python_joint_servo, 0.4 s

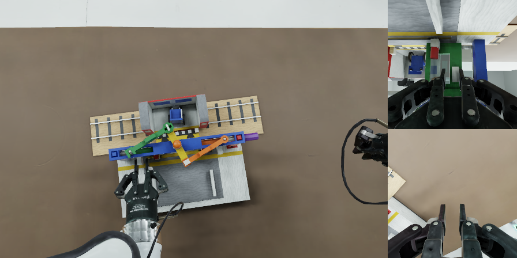R joints 92 -50 -66 -114 -43 88 73, 494 -384 259, 0 0 -100, -59 -81 0, 20. L joints 58 41 -109 -151 112 104 59, 469 147 137, 86 12 -50, -14 99 0, 26. Camera 454 15 873, 15 -1 -99, 0 -100 1
right.servo_j([1.611, -0.871, -1.148, -1.997, -0.757, 1.543, 1.277])
right.gripper.move(0.020)
left.servo_j([1.018, 0.720, -1.911, -2.643, 1.947, 1.809, 1.022])
left.gripper.move(0.026)

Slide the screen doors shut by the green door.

right.gripper.move(0.019)
left.servo_j([0.856, 0.667, -1.826, -2.552, 1.908, 1.800, 0.999])
left.gripper.move(0.025)
